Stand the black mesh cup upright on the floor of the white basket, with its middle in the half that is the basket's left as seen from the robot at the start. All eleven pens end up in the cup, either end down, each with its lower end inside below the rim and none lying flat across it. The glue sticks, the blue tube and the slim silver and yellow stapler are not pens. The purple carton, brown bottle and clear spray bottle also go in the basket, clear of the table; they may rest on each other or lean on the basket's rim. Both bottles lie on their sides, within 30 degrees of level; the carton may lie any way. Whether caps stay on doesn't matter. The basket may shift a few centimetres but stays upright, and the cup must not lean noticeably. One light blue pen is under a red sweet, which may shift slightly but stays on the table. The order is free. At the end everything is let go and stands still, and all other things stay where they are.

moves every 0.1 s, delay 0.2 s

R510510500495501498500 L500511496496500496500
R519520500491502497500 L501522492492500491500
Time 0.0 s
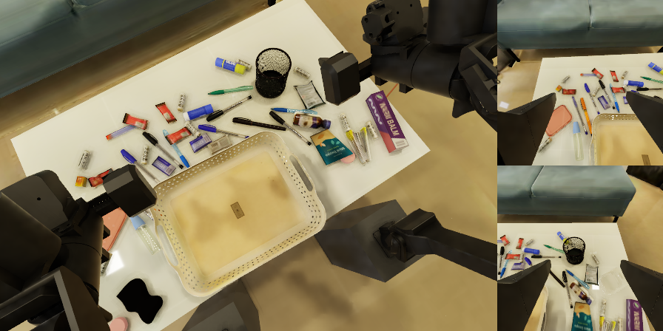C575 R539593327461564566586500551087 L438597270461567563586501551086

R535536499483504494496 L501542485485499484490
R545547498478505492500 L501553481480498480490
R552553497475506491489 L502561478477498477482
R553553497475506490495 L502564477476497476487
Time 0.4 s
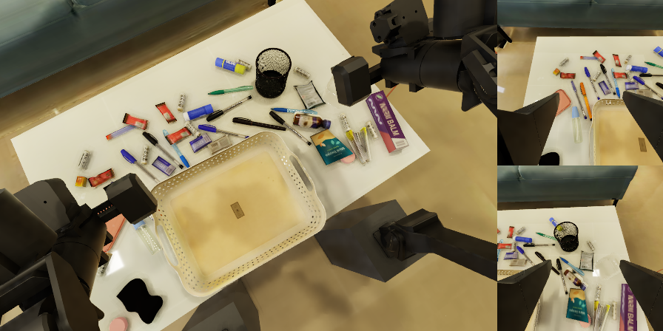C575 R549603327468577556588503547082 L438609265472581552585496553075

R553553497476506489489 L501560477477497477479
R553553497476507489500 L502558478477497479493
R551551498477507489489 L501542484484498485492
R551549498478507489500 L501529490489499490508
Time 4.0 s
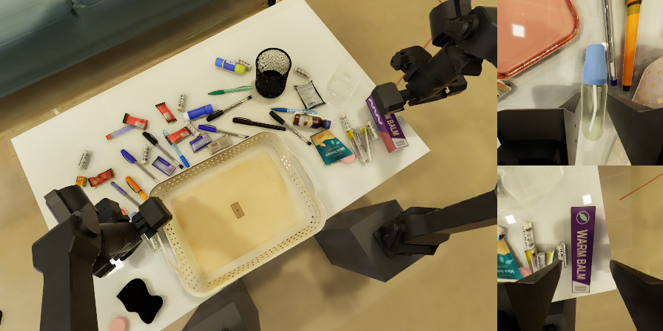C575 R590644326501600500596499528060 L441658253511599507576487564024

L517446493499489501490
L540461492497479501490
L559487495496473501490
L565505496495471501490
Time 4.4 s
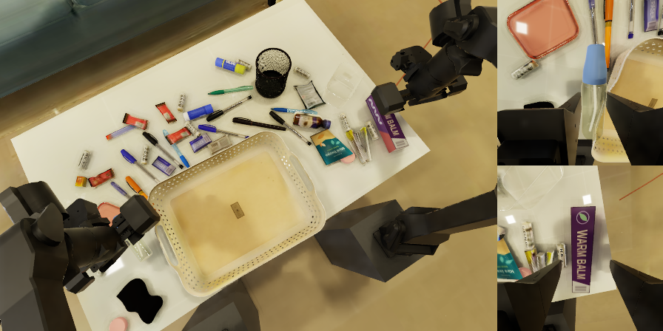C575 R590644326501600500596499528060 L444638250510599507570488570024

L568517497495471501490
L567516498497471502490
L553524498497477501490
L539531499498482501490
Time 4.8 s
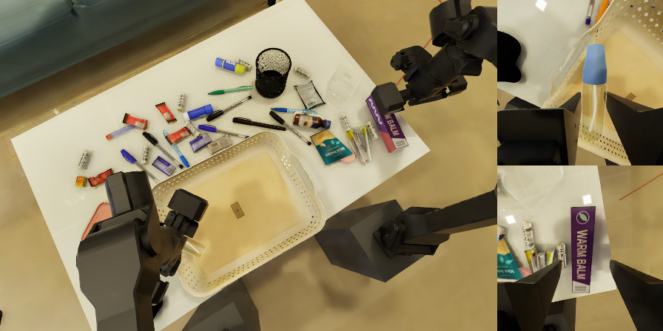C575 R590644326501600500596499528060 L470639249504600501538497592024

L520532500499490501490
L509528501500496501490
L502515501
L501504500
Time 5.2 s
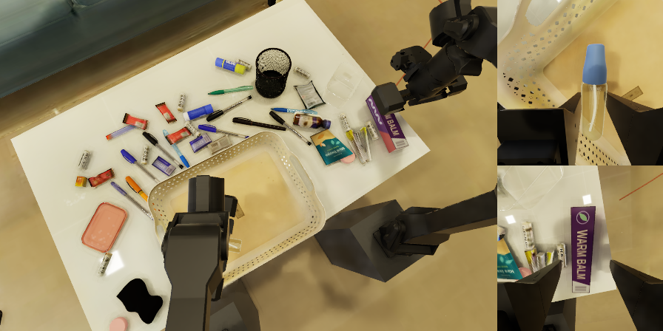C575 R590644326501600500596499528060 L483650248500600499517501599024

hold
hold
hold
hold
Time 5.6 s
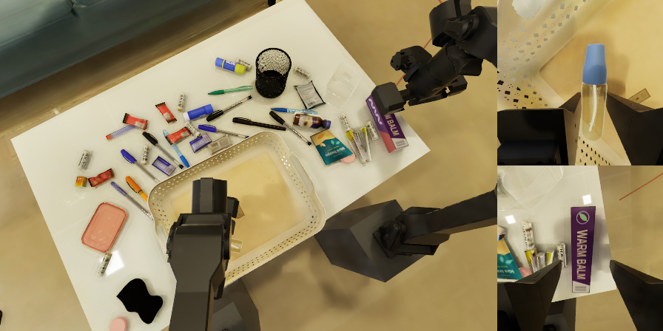C575 R590644326501600500596499528060 L484653247500600499517501598024

L499508501
L499516501
L500520500
L501519500
L500511500500500500520
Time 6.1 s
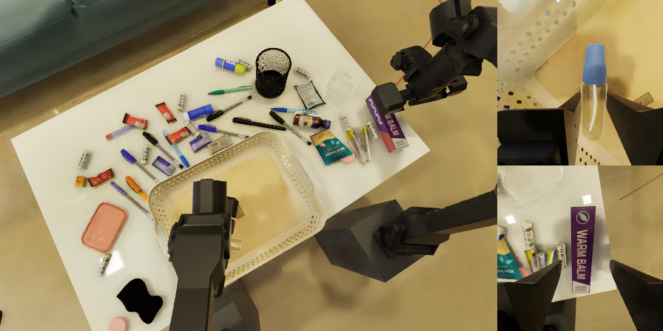C575 R590644326501600500596499528060 L483657248500600499517501599024

L500503500500500500520
L500501499500500500515
hold
hold
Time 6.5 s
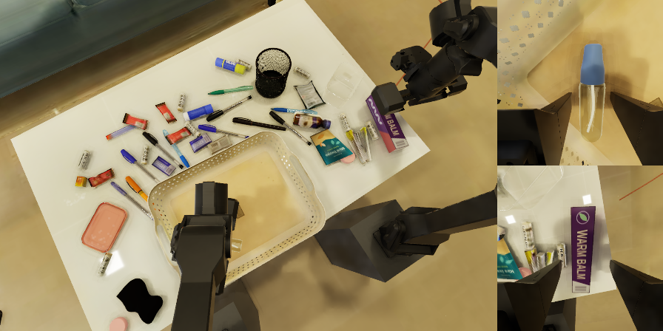C575 R590644326501600500596499528060 L483660248500600500517500599045

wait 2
R499511500 L502489498498502498500
R498522501499500501500 L505477496496504497500
R498528501 L504457496494506496500
R499528500 L502444496493508495500
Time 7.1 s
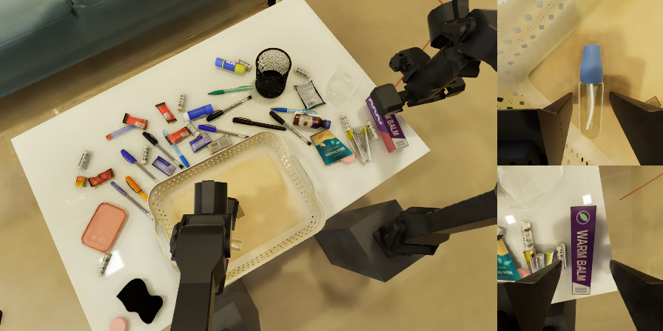C575 R590647326501600499596499528060 L484658248501600499518501598044

R500525500 L481448508498507498500
R500522500 L460459518503505501500
R500513500500500500460 L447472527507503504500
R500505501500500500460 L443477528508502506500
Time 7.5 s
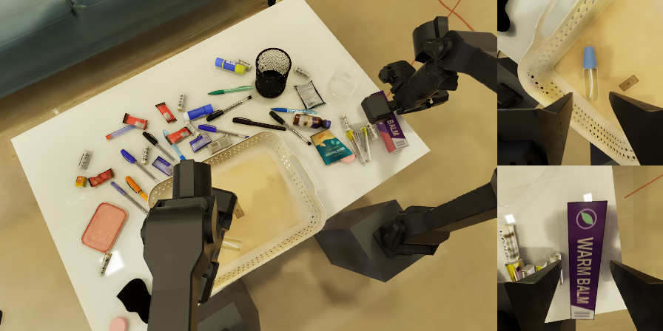C575 R590657326500600499596500528060 L480638249506600492527506596044

R500501501500500500475 L442481528507502506490
R500500501500500500490 L441482530508503506490
R500500500500500500490 L441489530506505505490
R500500500500500500491 L440496531505507505494
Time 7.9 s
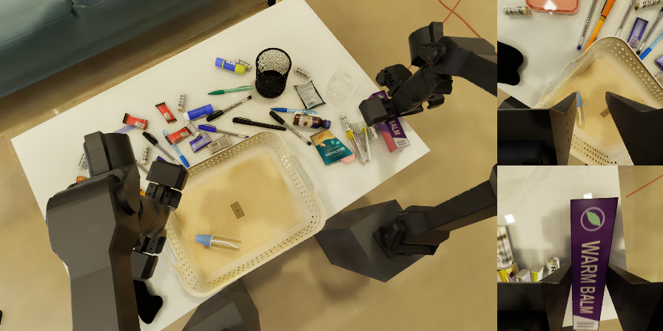C575 R590660326500600499596500528030 L457630261499600503530497595033

L443510530502511504495
L445520529499514502500
L456535524494517499500
L464543519492518498500
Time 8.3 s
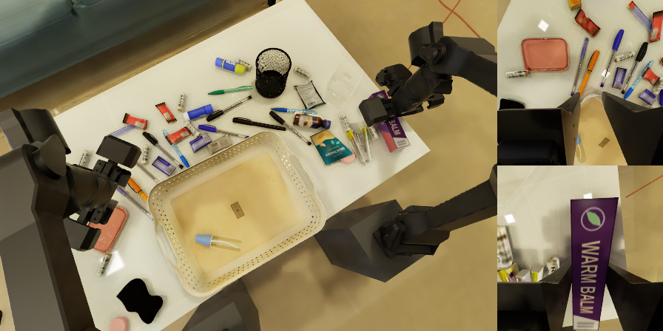C575 R590660326500600499596500528030 L433631273495600508541494591024

L479537511493514498500
L488527507496510498500
L496512503498504499500
L498504502
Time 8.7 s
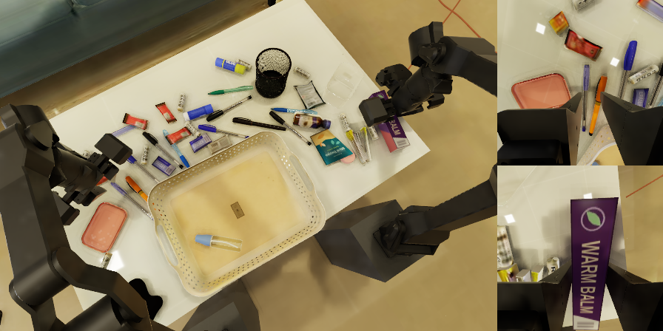C575 R590660326500600499596500528030 L422647279500600500559500580022

hold
hold
hold
hold
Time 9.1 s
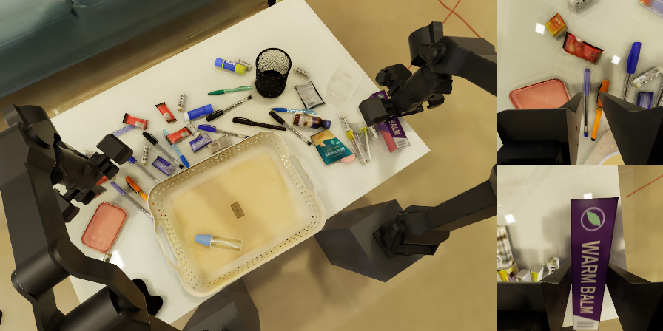C575 R590660326500600499596500528030 L421649280500600499561500579022

hold
R501488501
R503477502
R506457503
R507443504
R491443495
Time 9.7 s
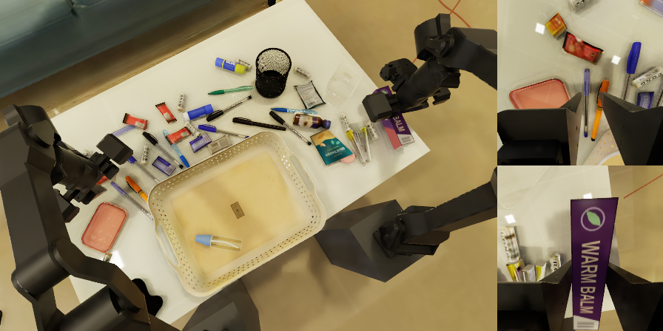C575 R590653327500600499596500528030 L421649280500600499561500579022

R474450484
R455474475500499500490
R447492470
R442504466500499500490
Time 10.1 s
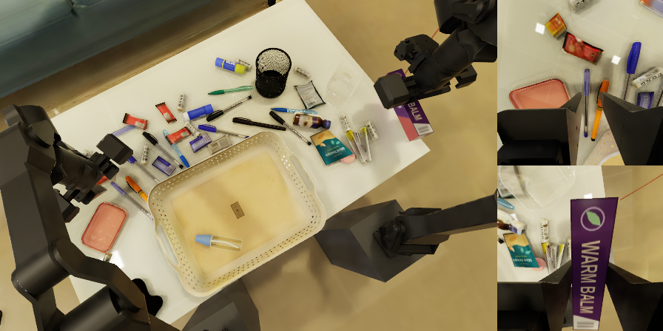C575 R584633323500600499596500529030 L421649280500600499561500579022

R442504467
R442504467500499500490
R443503467500499500490
R443503467501498500490
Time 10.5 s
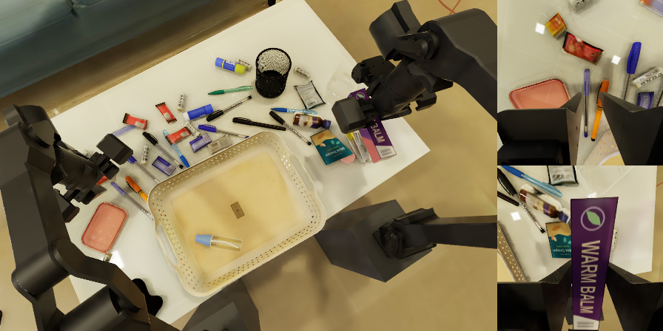C575 R561633310501600498595500530030 L421649280500600499561500579022

R442504467
R442504467
R442503467500499501490
R447507470
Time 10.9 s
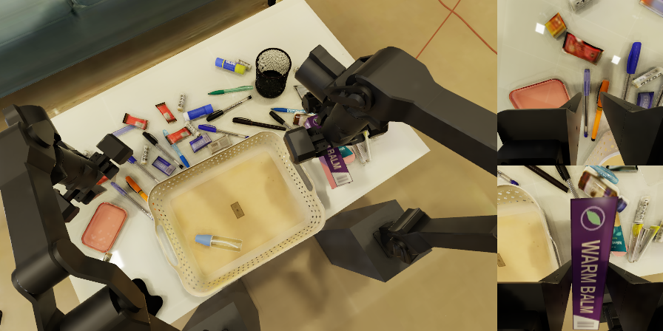C575 R538635296501600499595499532030 L421649280500600499561500579022

R451511473
R466524481
R477535487
R490534494
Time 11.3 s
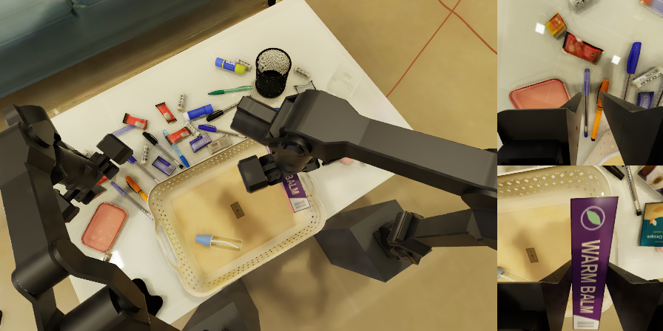C575 R517639284501600499594500533030 L421649280500600499561500579022

R496527498
R500514500
R500505500
hold
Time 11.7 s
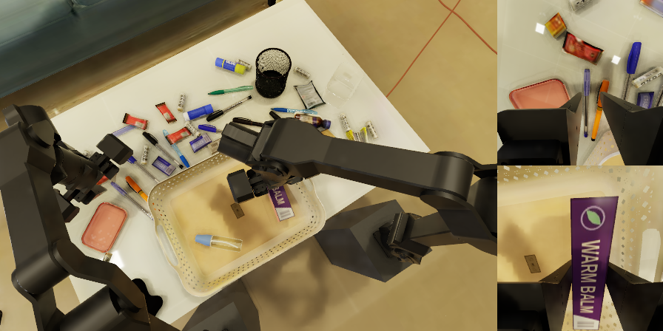C575 R513651282501600499594500533030 L421649280500600499561500579022

hold
hold
hold
R500507500
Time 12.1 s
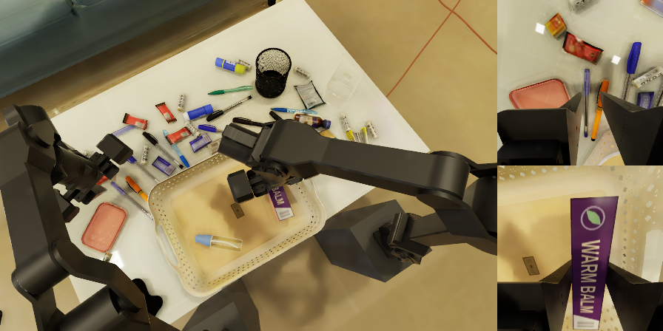C575 R513652282501600499594500533030 L421649280500600499561500579022

R500515500
R500519500
R500519500
R500511500500499500523
R500504500500499499523
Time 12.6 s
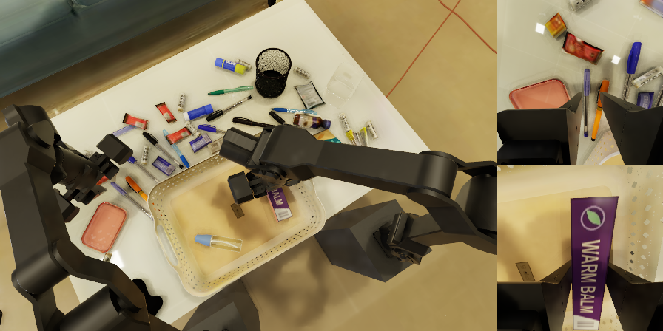C575 R513657282500600499594500533030 L421649280500600499561500579022

R500499501500500500515
hold
hold
hold
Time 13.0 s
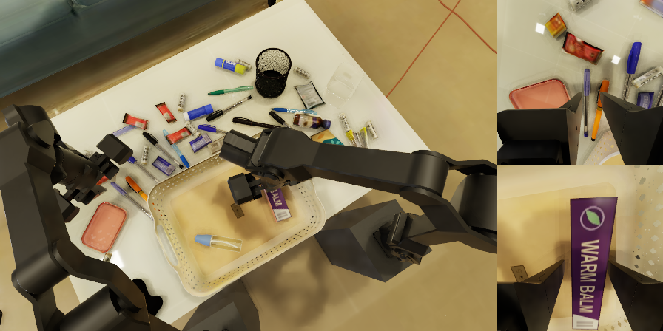C575 R513659282501600499594500534052 L421649280500600499561500579022

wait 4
R500487499
R500474499
R502453506500495500500
R507441512500491498500
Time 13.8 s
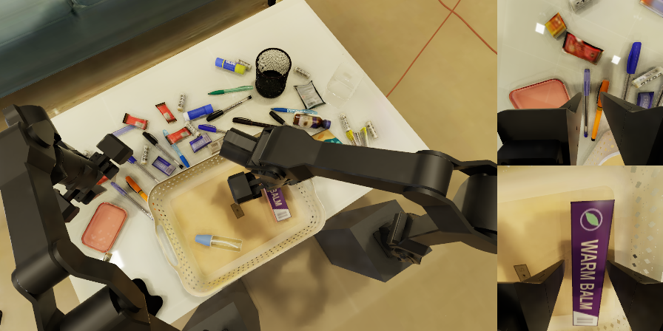C575 R513656282500600499594500534052 L421649280500600499561500579022

R519457531499476496500
R530481547497464493500
R535499556495457492500
R535503556495457492500
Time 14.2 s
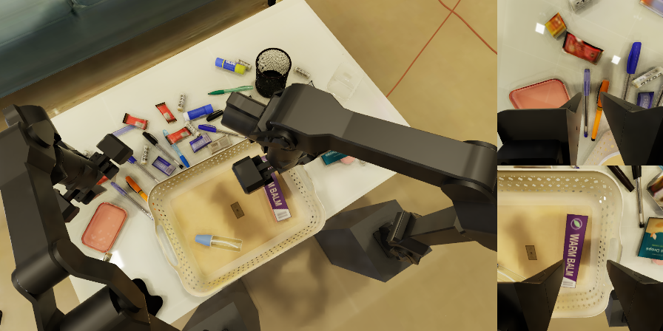C575 R518638290505600498584497554052 L421649280500600499561500579022

R535509556494459492500
R534511557493461493500
R526511542494472495500
R518509529496482497500
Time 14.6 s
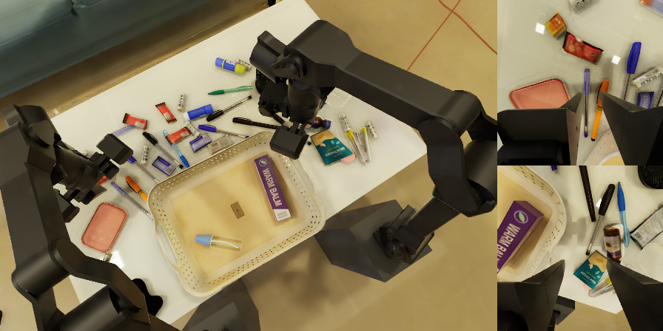C575 R531641313516599497540496592052 L421649280500600499561500579022

R508505512498492499500
R502502505
R500500500
hold
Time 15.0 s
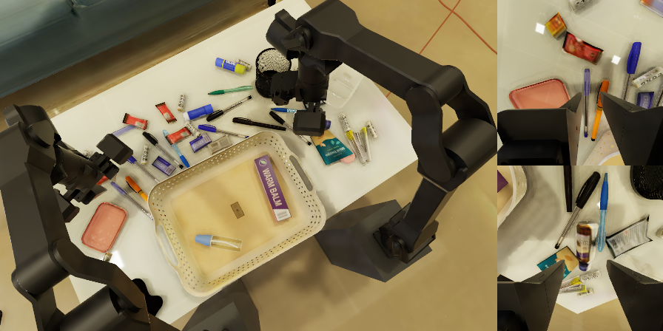C575 R538644323521598496518501598052 L421649280500600499561500579022

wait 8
R502511503500502499507
R504522504500503499507
R505529503500502500505
R505529502
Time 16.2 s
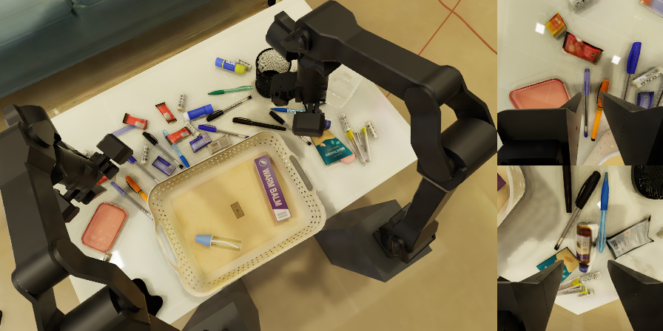C575 R538646323521598496519500598057 L421649280500600499561500579022

R503526500
R503524499
R501514500500500500460
R501505500500500500460
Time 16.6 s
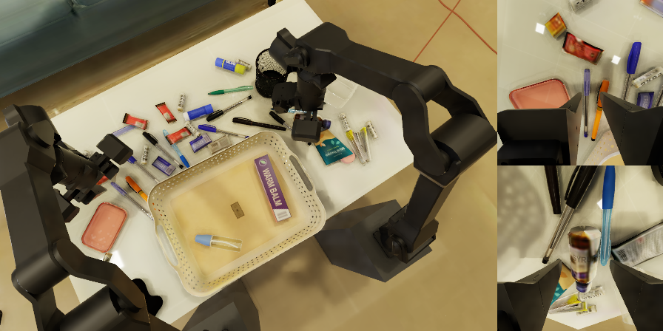C575 R540657324521598496521500598060 L421649280500600499561500579022

R500501500500500500475
R502501500499501499489
R501500499499500499489
R501501500500500499489
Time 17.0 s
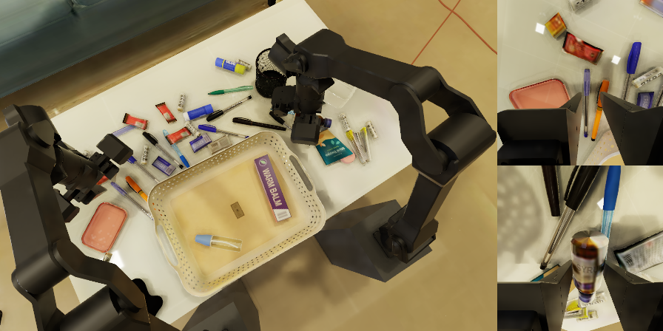C575 R540659324521598496521500598031 L421649280500600499561500579022

hold
R501502499
hold
hold
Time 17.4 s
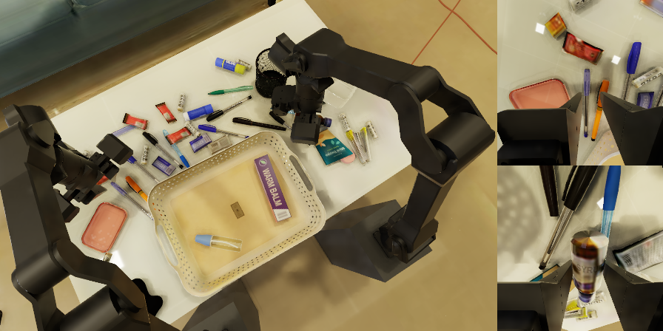C575 R540659324521598496521500598031 L421649280500600499561500579022

hold
hold
hold
R500488500
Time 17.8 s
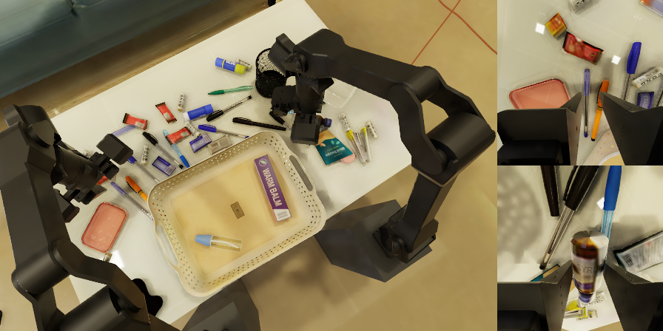C575 R540659324521598496521500598031 L421649280500600499561500579022

R501475500501500501490
R496454496503502502490
R492441491504504503490
R477453473503513503490
R464472457501520503490
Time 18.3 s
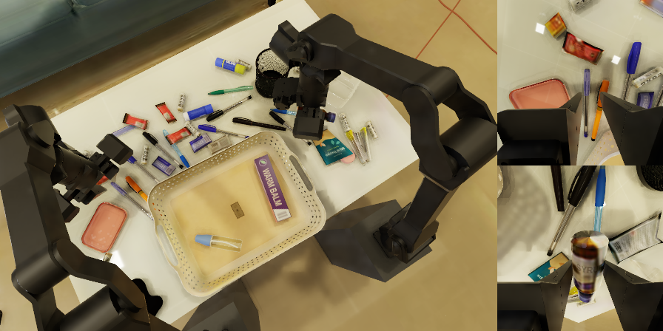C575 R539647323520598498522498598031 L421649280500600499561500579022

R455491448500525502490
R455499447499526501490
R455503447498526501490
R455503447498525501490
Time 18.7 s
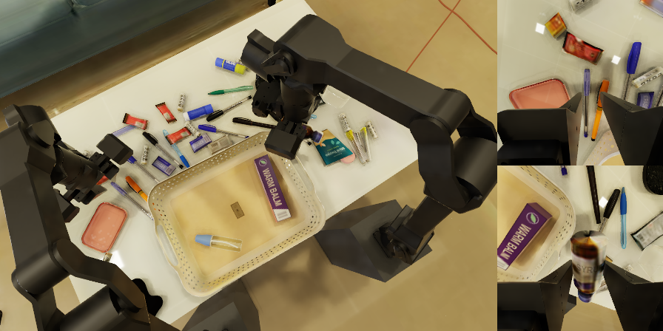C575 R525638306517598493548498588031 L421649280500600499561500579022

R455504447499525500490
R455505448498526499490
R463515458498521499490
R472524468499516500490
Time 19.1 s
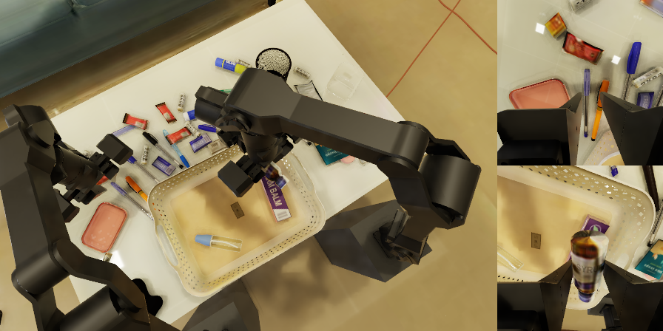C575 R508640284514598485576499565031 L421649280500600499561500579022

R484528483500508500490
R492525492500504500490
R498513499
R500504500
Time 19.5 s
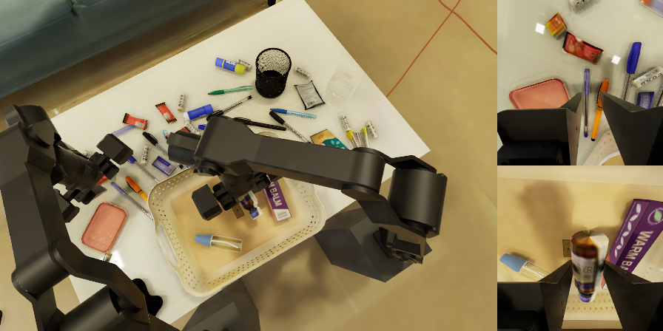C575 R498649273512598482587499550031 L421649280500600499561500579022

R499498500
R499498500
hold
R499498500
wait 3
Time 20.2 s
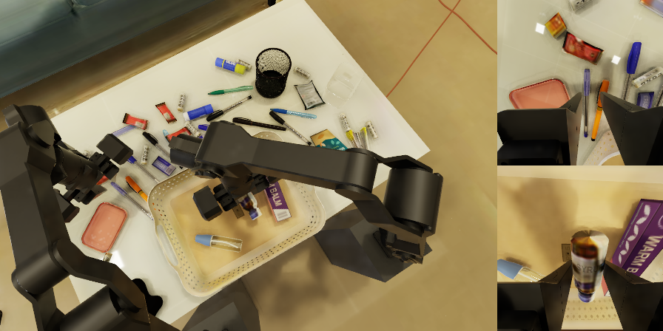C575 R498652273512598482587499550031 L421649280500600499561500579022

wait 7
R500509500
R500517499
R500521500
R500520500
R500512500499500500522
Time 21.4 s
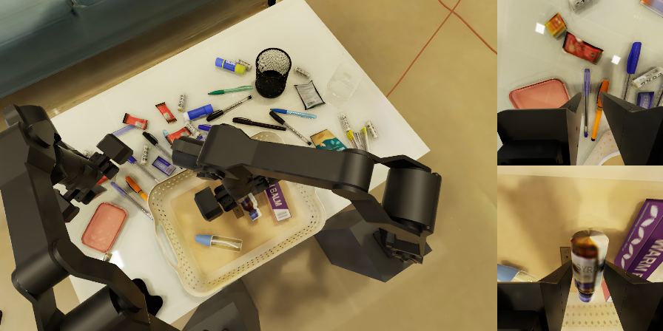C575 R498655273512598482587499549031 L421649280500600499561500579022

R501504500499500500522
R500501500500499500515
hold
hold
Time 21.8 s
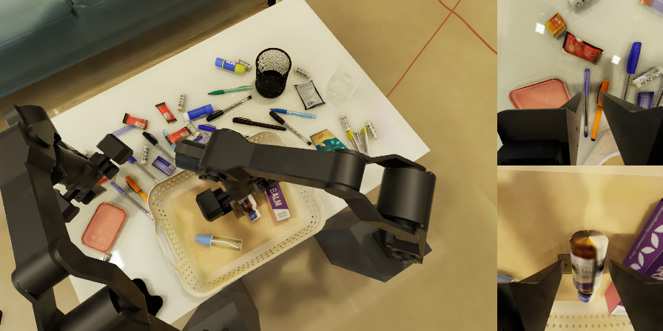C575 R498659273512597481587499549054 L421649280500600499561500579022

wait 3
R500488500500500501500
R500475500500500502500
R501454504503500504500
R502440507504500506500
